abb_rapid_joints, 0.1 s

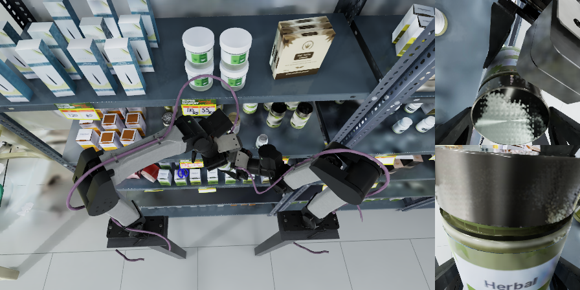R joints 44 90 15 55 -24 -25, 209 -17 95, 34 88 -32, 93 -26 27, 66. L joints -56 91 77 -57 2 18, 198 13 169, 16 -29 -94, -96 -28 -8, 63. Camera -158 25 905, 48 -2 -88, -4 -100 0
T_ROB_R: MoveAbsJ [43.7,90.4,14.6,55.3,-24.1,-24.9], vmax, fine, tool0;
T_ROB_R: g_MoveTo 65.7;
T_ROB_L: MoveAbsJ [-55.5,90.9,77.2,-56.8,1.8,18.4], vmax, fine, tool0;
T_ROB_L: g_MoveTo 63.1;

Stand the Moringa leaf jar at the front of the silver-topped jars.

T_ROB_R: MoveAbsJ [43.7,90.3,14.7,56.0,-24.2,-24.9], vmax, fine, tool0;
T_ROB_R: g_MoveTo 50.5;
T_ROB_L: MoveAbsJ [-55.4,90.7,76.8,-56.9,1.6,25.8], vmax, fine, tool0;
T_ROB_L: g_MoveTo 49.7;
